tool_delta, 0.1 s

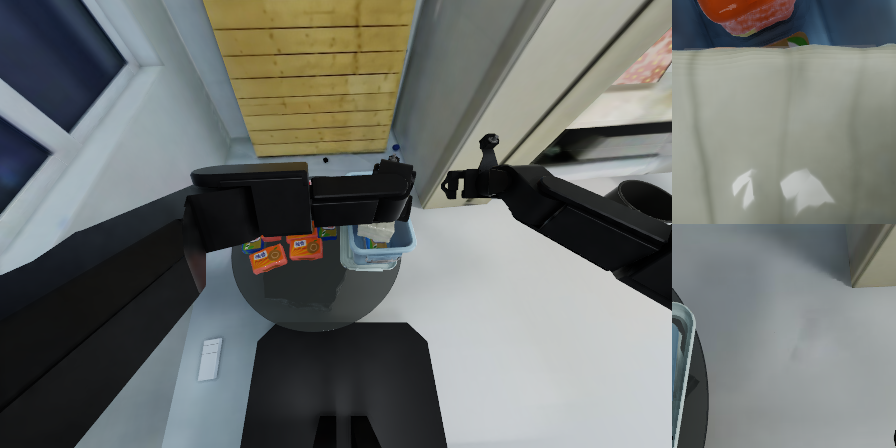R 340 441 379, -4 79 61, 100 0 6, 98. L 113 465 308, 5 98 20, 96 1 -28, 81. Base. Camera 691, 0 86 51, 100 0 0

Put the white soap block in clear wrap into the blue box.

R499502500500500500501 L501504499500501500480 B500500500
